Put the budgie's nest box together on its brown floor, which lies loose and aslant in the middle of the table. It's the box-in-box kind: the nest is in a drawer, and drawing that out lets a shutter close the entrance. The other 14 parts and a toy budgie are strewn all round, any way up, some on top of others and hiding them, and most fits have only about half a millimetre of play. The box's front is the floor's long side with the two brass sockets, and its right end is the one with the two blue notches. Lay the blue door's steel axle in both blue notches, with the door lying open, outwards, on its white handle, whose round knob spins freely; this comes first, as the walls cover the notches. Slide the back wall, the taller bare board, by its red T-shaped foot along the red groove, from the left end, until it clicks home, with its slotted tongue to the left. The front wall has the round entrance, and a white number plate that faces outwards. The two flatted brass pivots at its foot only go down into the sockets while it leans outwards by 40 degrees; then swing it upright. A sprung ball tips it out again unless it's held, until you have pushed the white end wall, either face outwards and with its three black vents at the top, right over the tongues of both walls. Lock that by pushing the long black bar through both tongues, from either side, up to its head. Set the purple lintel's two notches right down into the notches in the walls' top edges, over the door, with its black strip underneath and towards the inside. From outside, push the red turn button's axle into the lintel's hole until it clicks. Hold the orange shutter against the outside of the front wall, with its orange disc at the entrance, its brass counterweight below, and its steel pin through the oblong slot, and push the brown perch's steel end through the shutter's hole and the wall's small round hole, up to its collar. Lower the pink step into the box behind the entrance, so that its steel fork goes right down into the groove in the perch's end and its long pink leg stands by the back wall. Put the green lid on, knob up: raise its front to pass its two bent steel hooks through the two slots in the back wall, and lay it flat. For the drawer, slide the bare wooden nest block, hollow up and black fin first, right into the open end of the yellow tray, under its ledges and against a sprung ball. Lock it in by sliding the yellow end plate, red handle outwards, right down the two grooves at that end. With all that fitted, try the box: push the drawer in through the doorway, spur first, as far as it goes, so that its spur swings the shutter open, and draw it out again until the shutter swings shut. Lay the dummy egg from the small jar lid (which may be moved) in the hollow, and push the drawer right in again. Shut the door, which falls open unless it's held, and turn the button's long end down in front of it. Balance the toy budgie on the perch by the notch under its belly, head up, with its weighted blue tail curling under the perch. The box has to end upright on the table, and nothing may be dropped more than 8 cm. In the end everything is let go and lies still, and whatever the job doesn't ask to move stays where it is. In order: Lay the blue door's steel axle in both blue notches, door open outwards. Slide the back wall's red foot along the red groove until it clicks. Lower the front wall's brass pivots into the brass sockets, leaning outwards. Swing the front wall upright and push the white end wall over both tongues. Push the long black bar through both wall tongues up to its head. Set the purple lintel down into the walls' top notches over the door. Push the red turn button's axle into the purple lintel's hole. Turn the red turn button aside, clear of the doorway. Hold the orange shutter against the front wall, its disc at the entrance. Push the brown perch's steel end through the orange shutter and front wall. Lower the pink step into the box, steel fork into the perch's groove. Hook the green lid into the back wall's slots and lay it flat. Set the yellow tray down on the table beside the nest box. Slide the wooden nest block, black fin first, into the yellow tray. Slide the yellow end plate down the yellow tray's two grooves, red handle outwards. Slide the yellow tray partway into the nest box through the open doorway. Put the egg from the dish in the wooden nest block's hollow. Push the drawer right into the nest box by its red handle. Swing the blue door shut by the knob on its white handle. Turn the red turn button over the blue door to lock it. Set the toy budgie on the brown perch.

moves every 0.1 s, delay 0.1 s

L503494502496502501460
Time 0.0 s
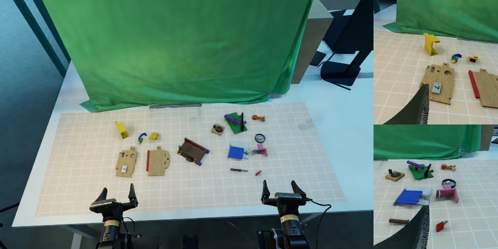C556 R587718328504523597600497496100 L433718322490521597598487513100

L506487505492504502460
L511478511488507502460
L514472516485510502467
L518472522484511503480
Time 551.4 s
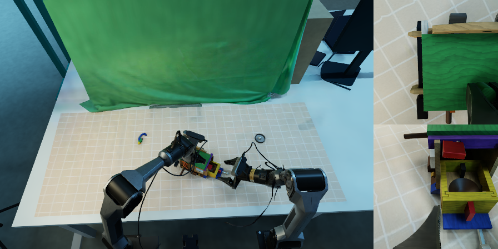C556 R538746351422549538543499590079 L503733359511596525591500460014

R509495490
R507495491
R504496493
R503498493501500501500
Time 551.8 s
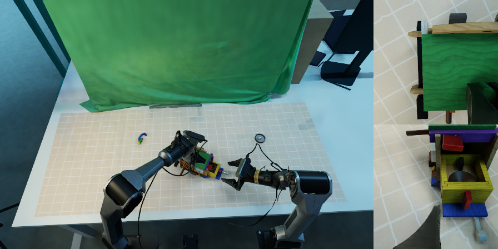C556 R542746349421549537542499591079 L503733359511596525591500460014

R504499493
R505500492501501500500
R503500493
R501499494
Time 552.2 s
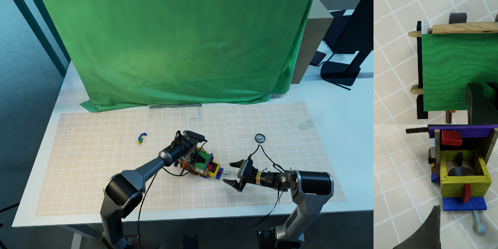C556 R543746348422550538544500590079 L503733359511596525591500460014

R500497496
R499497498
R499497498
R499497497
R499497498
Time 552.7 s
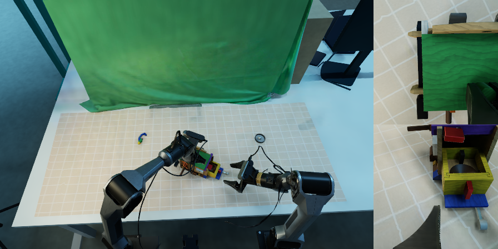C556 R544746347422550538544500590079 L503733359511596525591500460014

R499498499
hold
hold
hold
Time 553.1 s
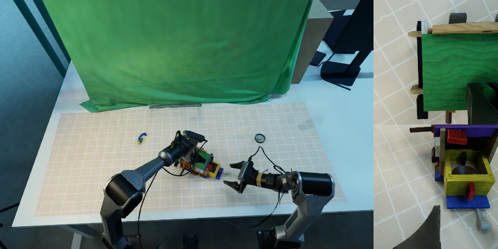C556 R543746347422549538543499590079 L503733359511596525591500460014

R500500501500500500460
R500500500500500500460
R500500500500500500462
R500500500500500500482
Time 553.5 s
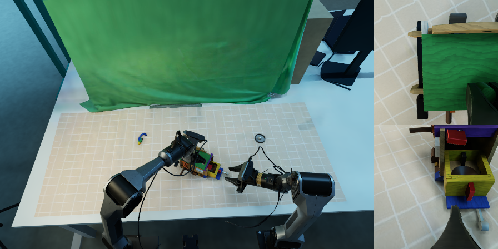C556 R543746347422549538543499590039 L503733359511596525591500460014

R500500500500500500494
hold
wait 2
R495503502
R491506504501500501500
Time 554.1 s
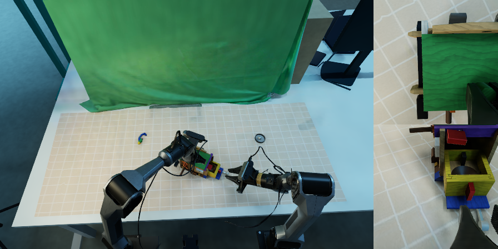C556 R543746347422549538543499590027 L503733359511596525591500460014

R487508506
R486510507501500502500
R489507506
R491506507
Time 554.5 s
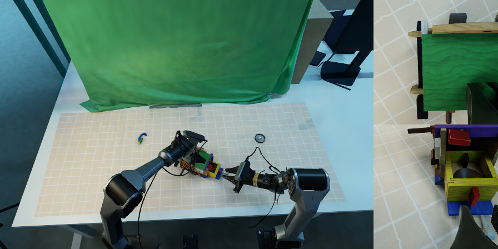C556 R540748348421548539544499590027 L503733359511596525591500460014

R491505506
R491505506
R492505505
R492505505
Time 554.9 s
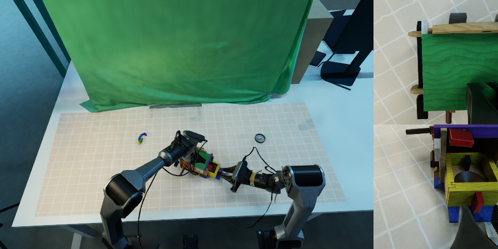C556 R538749349421547540544499590027 L503733359511596525591500460014

R492505505
R493505505
R496503504
R497503503
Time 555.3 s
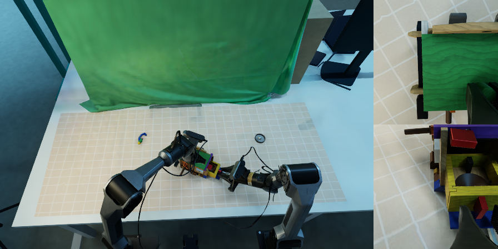C556 R536750350421547540545499590027 L503733359511596525591500460014

R498502502
R498502501
R498502501
R498502501
R499501501
hold
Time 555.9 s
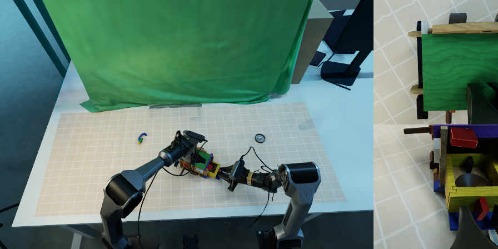C556 R535751351421547540544499590027 L503733359511596525591500460014

hold
hold
R500501500499500500474
R500501500500500500474
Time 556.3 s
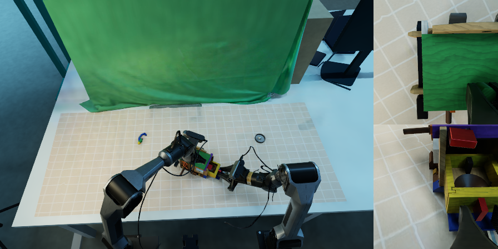C556 R535751351421547540544499590020 L503733359511596525591500460014

R500500500500500500488
hold
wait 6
R496500502499500500496
R493500504498500499496
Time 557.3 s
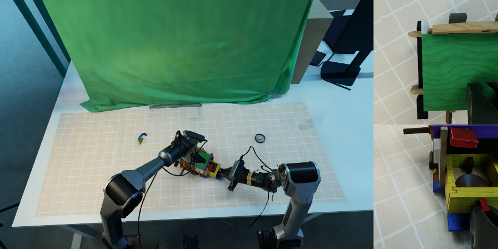C556 R535751351421547540544498590005 L503733359511596525591500460014

R486500508
R481500511
R479500513
R480501512
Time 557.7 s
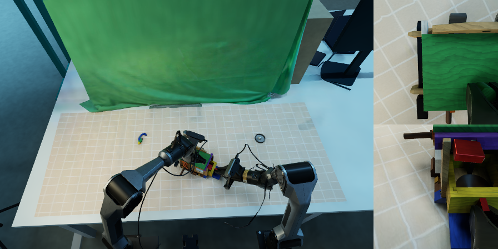C556 R530751353421548538543499590005 L503733359511596525591500460014

R486501509
R489502507
R490502507
R493502505
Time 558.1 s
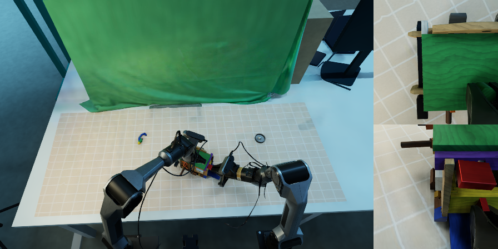C556 R525751355421548538543499590005 L503733359511596525591500460014

R494501505
R494501505
R493501505
R493501505
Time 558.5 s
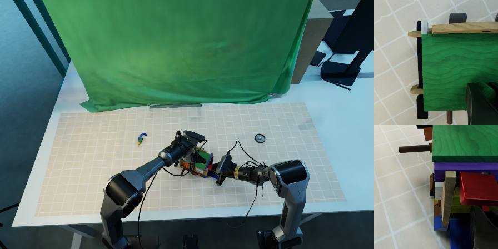C556 R522751357421548538543499590005 L503733359511596525591500460014

R493501505
R492501505
R495501504
R498502503
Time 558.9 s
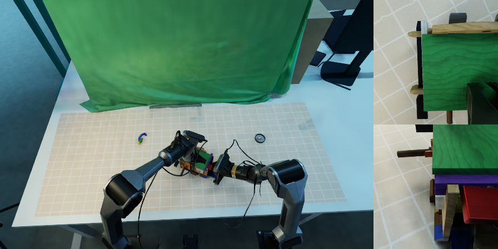C556 R520751358421548538543499590006 L503733359511596525591500460014

R498501503
R498501503
R498501503
R498501503
R499501502
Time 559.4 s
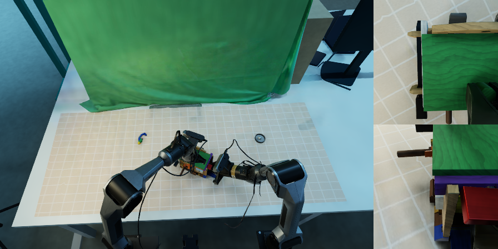C556 R520751358421548538543499590006 L502733359511596525592500460014

R500501502
R500501501
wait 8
R504502500500501501496
R508502498
R512502496
R515502493
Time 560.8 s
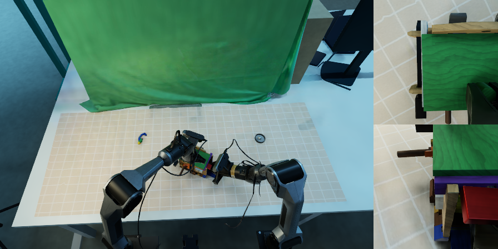C556 R520751358421548539543499590006 L502733360511596525592500460014

R518502491
R521502489
R526503486
R531503484
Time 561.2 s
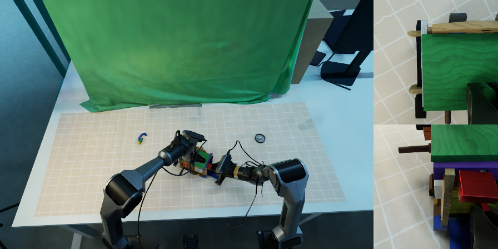C556 R522751357420546539543500590006 L502733360511596525592500460014

R525502487
R523502487
R523501487
R523501487
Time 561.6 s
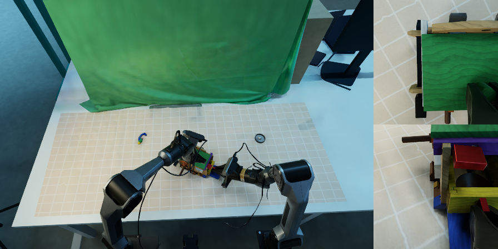C556 R529751354420546538543500590006 L502733359511596525592500460014

R519501489
R516501490
R515501490
R515501490
